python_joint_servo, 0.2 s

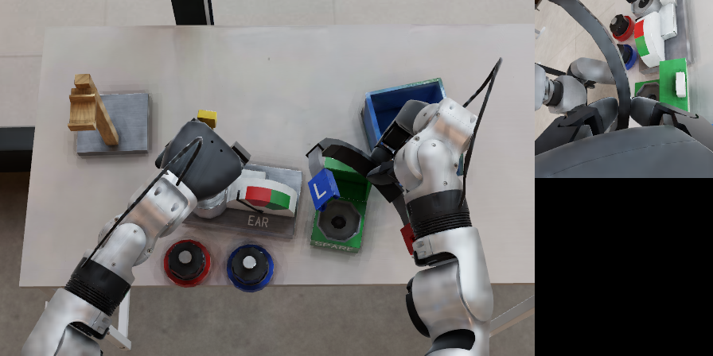R joints -67 -27 26 52 -37 45 65, 360 -141 137, -41 68 -61, 77 -10 -63, 9, tips -23 79 126, -23 96 123, -56 47 56. L joints -46 28 -38 20 64 -11 -12, 373 71 105, 20 11 -97, 56 -83 2, 43, tips 13 52 126, 11 102 132, 44 34 51. Camera 39 1 1029, 34 -1 -94, -3 -100 0
right.servo_j([-1.178, -0.464, 0.452, 0.907, -0.647, 0.778, 1.130])
right.gripper.move(0.009)
right.move_thumb(-0.023, 0.079, 0.126)
right.move_index(-0.023, 0.096, 0.123)
right.move_middle(-0.056, 0.047, 0.056)
left.servo_j([-0.797, 0.496, -0.657, 0.356, 1.111, -0.185, -0.208])
left.gripper.move(0.043)
left.move_thumb(0.013, 0.052, 0.126)
left.move_index(0.011, 0.102, 0.132)
left.move_middle(0.044, 0.034, 0.051)

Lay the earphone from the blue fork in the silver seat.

right.gripper.move(0.000)
right.move_index(-0.023, 0.097, 0.123)
left.servo_j([-0.794, 0.497, -0.679, 0.405, 1.125, -0.221, -0.133])
left.gripper.move(0.024)
left.move_index(0.012, 0.103, 0.132)
